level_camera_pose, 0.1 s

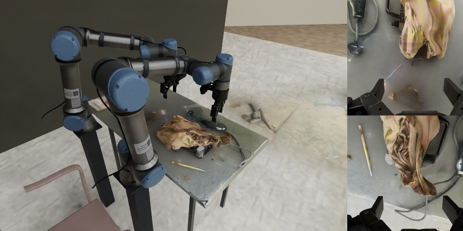R 221 650 897, 0 100 -1, 48 1 88, 88. L -22 649 1117, 0 100 0, -58 0 -82, 87. Camera 904, 0 58 81, 100 0 0
R555662474500600499548501588088 L495662529500600500442500418087

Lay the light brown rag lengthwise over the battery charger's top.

R555658474500600500548500588088 L495657529500600500442500418088
